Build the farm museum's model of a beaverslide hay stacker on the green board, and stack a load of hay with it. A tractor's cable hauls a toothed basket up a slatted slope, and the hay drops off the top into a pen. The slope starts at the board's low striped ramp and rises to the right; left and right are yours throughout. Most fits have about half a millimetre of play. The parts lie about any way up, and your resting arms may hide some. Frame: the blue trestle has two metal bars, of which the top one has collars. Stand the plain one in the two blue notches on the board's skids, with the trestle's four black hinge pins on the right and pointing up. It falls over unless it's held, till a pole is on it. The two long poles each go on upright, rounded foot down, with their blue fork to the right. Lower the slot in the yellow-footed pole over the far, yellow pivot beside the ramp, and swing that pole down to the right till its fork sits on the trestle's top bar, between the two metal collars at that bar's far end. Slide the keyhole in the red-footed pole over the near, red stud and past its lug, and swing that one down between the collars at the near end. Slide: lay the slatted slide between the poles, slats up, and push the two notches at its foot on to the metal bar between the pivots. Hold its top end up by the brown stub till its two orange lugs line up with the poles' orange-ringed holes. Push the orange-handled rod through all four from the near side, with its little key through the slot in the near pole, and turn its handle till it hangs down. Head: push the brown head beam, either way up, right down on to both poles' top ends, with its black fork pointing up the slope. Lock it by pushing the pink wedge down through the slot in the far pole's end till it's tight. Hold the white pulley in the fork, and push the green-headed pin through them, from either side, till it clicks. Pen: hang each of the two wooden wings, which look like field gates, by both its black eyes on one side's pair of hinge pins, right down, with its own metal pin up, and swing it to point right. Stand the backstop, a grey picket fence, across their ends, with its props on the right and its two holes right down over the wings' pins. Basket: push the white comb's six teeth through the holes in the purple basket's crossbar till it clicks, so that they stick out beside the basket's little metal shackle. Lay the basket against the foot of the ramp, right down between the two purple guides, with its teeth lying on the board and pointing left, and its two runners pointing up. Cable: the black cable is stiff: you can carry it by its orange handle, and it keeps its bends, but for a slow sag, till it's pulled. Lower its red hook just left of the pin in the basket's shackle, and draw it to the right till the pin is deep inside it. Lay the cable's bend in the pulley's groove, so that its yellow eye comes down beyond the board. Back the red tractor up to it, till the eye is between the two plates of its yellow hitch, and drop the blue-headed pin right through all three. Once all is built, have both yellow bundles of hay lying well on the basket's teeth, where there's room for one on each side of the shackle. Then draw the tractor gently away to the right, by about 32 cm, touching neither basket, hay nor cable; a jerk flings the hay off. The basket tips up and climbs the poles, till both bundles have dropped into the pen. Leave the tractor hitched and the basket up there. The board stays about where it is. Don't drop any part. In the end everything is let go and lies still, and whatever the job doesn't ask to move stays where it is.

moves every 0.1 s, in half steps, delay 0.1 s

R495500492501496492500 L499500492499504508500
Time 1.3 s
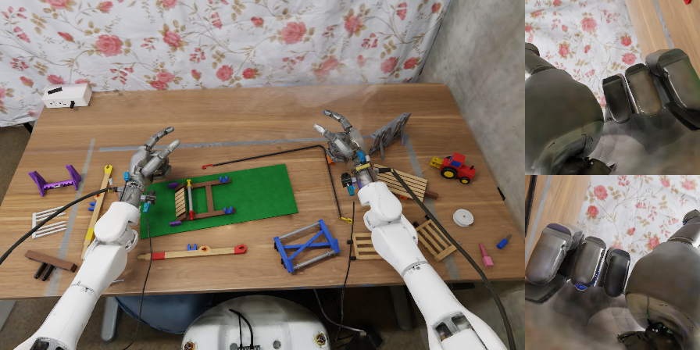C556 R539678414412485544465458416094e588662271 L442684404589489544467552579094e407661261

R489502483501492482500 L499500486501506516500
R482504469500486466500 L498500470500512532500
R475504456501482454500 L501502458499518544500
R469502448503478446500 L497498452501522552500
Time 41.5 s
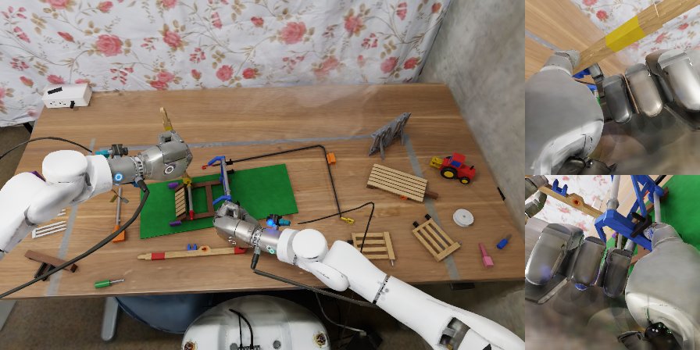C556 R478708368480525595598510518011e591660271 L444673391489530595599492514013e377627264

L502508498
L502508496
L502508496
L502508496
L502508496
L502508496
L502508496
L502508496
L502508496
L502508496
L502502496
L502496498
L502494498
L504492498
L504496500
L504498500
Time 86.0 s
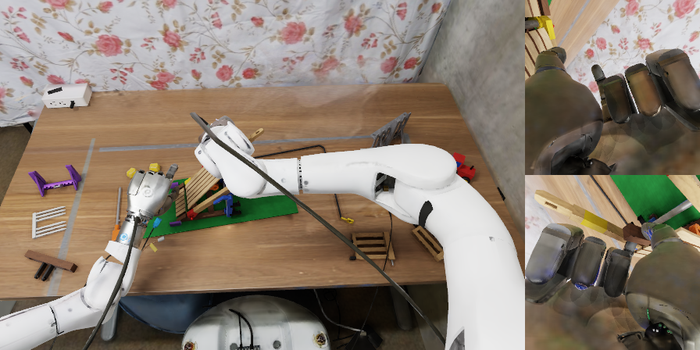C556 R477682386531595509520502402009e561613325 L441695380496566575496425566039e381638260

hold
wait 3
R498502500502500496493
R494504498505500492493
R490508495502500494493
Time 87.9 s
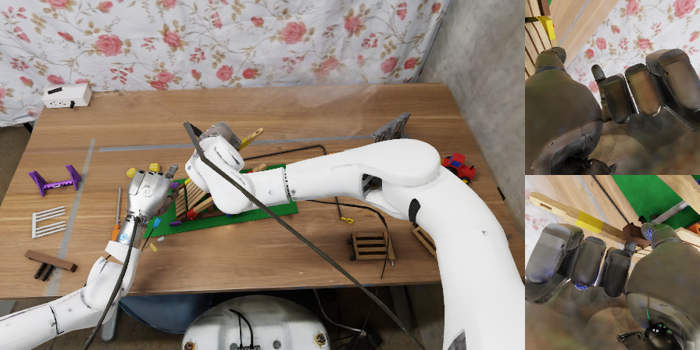C556 R476684385534593513516508402009e555612325 L441695380496566575496425566039e381638260

R498502498
R498502498
R498502498
R498502498
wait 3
R498504496502502500493
R496506494
R496508494504500498493
R496508496
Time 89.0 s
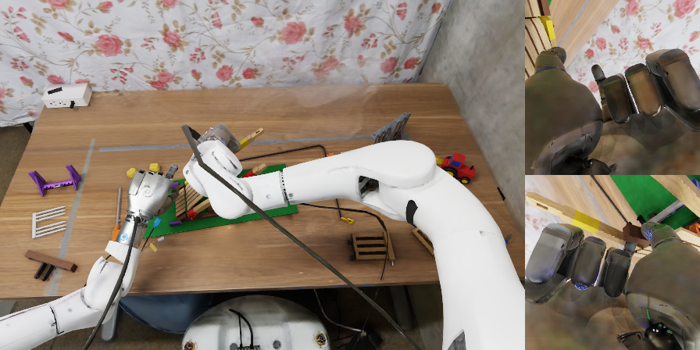C556 R475684384534593515516510402009e554612325 L441695380496566575496425566039e381638260

R498506496
R500504498
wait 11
R506508500500500506493 L493490492499504508500
R512516501497500514493 L483482483499510516500
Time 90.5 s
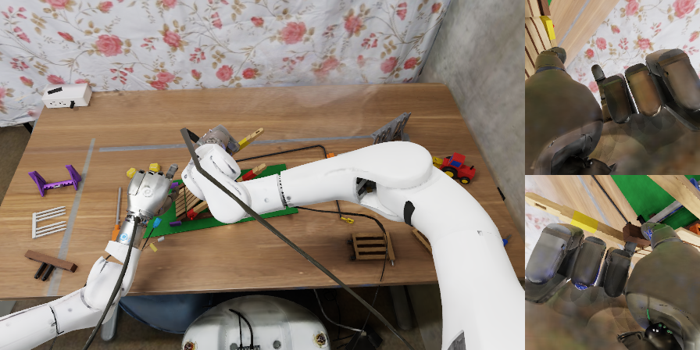C556 R475685384534593515516511402009e556614325 L440695380495566575498425566039e380635259

R518522501497500518493 L466476470498520532500
R518522499495500520494 L459474459499528542500
R516520497495500516494 L447482452499532548507
R512518497495500514494 L447492449499534550507
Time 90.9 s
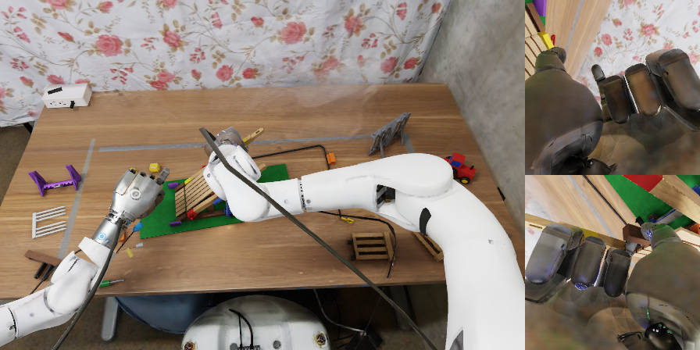C556 R479689386523596514514511402008e564619323 L432690372491564577530428563042e373623254

R506510496497500508494e523526487 L443506448499534552506
R502506494 L443514450499534552500
R500504494 L435528446498538560505e501484430
R500502496 L414534438499544572500e500476434
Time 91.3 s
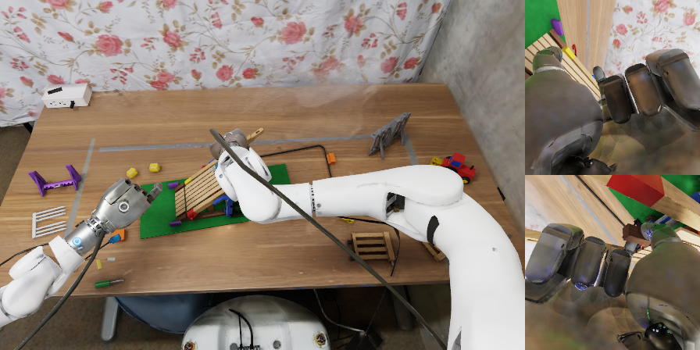C556 R480690385519597513514511402008e567622321 L426692365490562578557439556049e370615247

R498502496 L398554427499550582500e500474442
R498502496 L385570420498554590500e501474452
L381584422498550588500e500478464
L384588432499544578500e499486478
